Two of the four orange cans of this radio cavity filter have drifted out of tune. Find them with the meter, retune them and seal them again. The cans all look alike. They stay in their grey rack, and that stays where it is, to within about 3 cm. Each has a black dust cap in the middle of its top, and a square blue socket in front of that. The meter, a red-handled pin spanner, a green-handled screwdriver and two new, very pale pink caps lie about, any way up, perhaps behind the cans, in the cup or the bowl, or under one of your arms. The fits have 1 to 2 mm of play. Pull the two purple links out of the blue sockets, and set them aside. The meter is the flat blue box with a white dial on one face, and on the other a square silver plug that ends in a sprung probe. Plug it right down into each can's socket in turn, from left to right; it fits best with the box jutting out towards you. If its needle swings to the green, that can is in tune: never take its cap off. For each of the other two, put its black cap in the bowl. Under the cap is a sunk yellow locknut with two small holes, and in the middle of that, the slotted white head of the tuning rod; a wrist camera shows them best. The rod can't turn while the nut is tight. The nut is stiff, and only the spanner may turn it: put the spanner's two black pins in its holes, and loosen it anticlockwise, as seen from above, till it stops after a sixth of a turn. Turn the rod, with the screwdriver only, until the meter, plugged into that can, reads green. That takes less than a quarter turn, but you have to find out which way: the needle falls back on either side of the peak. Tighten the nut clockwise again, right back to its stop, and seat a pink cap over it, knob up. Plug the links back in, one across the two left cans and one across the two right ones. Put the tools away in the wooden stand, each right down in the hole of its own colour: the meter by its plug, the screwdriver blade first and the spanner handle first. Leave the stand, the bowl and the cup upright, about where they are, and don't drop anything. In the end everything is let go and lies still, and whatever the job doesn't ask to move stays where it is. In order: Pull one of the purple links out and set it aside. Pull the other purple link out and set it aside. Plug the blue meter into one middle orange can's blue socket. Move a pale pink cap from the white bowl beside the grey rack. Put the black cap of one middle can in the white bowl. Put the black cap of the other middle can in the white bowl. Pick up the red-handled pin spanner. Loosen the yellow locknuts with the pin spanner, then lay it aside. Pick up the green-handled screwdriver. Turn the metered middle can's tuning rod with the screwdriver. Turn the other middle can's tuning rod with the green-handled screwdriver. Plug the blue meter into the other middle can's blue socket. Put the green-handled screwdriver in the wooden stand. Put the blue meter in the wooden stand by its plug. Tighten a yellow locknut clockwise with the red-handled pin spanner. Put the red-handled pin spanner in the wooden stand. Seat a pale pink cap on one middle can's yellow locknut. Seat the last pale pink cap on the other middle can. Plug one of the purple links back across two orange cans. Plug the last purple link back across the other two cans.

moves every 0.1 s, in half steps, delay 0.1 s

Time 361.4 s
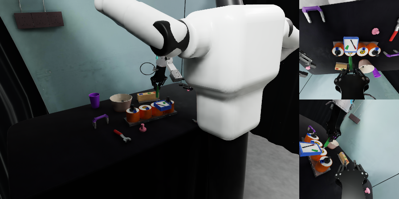C522 R545586527410506544529432567030e661527490 L513590506486596526412500452015e474489437

L496498498500526500490
L496498498499518502490
L498498499499508502490e489510495
Le490512497
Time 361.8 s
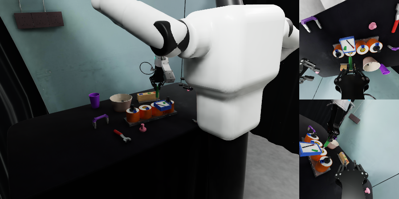C522 R545586527410506544529432567030e661527490 L513590506490596528405499468015e472488435

hold
hold
hold
L498500499500484500490
L498500499500470500490
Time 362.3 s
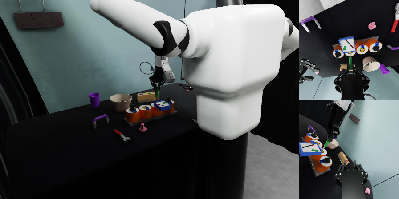C522 R545586527410506544529432567030e661527490 L513590506489596527406500465015e471490435

L502500501500464500490
L502500501500462500490
L502500501500464500490
L502500501500464500490
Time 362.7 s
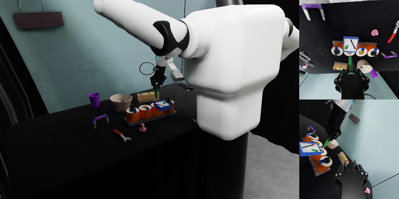C522 R545586527410506544529432567030e661527490 L512590505482596523421500439015e474491438

L502500501500462500490
L502500501500462500490
L502500501500462500490
L502500501500462500490e526494515
